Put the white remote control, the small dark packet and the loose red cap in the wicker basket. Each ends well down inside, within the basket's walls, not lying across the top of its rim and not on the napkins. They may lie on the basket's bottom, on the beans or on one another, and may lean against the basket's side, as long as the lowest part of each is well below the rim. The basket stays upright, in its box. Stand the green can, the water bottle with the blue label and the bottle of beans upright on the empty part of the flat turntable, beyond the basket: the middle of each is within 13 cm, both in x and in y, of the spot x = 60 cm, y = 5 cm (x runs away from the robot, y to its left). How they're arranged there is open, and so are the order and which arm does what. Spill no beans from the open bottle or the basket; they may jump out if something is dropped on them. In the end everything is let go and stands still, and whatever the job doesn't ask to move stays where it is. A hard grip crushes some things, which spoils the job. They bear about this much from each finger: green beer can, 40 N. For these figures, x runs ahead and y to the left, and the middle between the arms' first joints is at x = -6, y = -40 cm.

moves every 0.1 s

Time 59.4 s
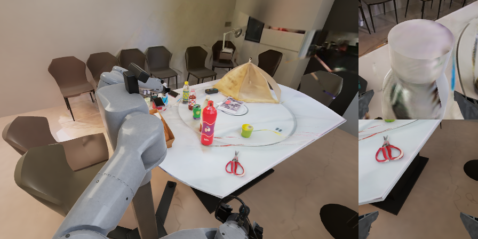C534 R557659332547560565580503440082e458588273 L469668600520557580597500476082e413595494

L499503500
hold
hold
hold
hold
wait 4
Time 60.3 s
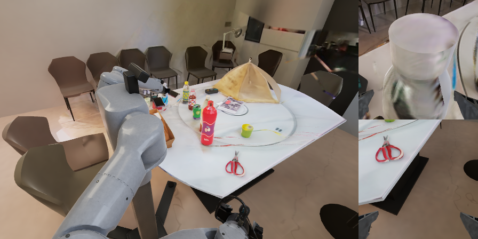C534 R557659332547560565580503440082e458588273 L469669600520557580597500476082e413595494

L501500500500500500460
L501500500500500500460
L500500500500500500460
L500499500500500500460
L500499500500500500460
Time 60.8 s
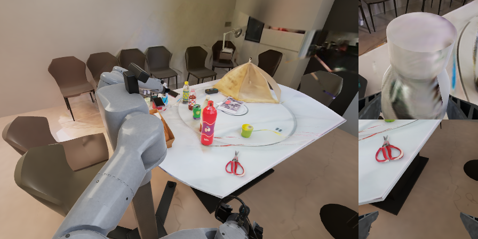C534 R557659332547560565580503440082e458588273 L469669600520557579597500476056e413595494

L500500500500500500460
L500494500
L500487500
L500482501
L500486503
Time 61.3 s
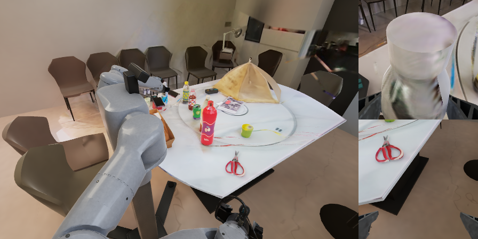C534 R557659332547560565580503440082e458588273 L469666600519558579597500476056e411593494

L500492503
L500496502
L500496502
L500496502
L500496502
L500496502
L500497502
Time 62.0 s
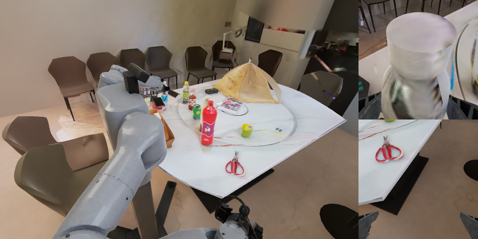C534 R557659332547560565580503440082e458588273 L469665600520558579597500476056e411593494

hold
hold
hold
L517500492500506500490e501499500
L557501469501521500490e503497501
L598504436500537500490e505495502
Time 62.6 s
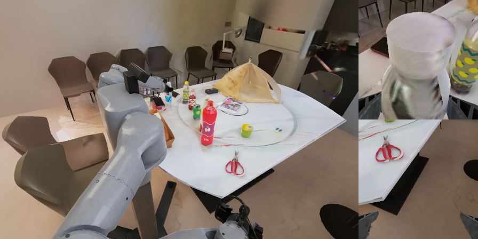C534 R557659332547560565580503440082e458588273 L484664592535556575590501456056e411592495

L611506408499544500490e507493502
L593507402498540500490e507493502
L557506427498527500490e504495501
L521502469499511500490e502498501
L503501494
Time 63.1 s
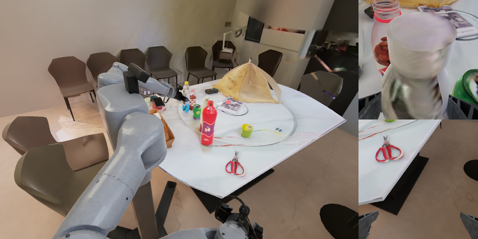C534 R557659332547560565580503440082e458588273 L516666559566558548559500420056e414589495

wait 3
L501502499
L501503499
L500504499
L500505499
L499506499
